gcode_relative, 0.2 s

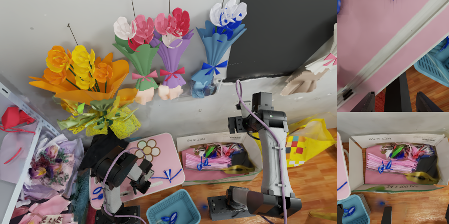R 272 -324 771, 44 -1 -90, -2 -100 0, 90. L 148 172 372, -1 1 -100, -59 -81 0, 36. Camera -93 12 1455, 57 -3 -82, -10 -99 -3

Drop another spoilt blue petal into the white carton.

T2 G91 G1 X22.5 Y18.6 Z4.7 A0.2 B-0.1 C1.4 S35.0
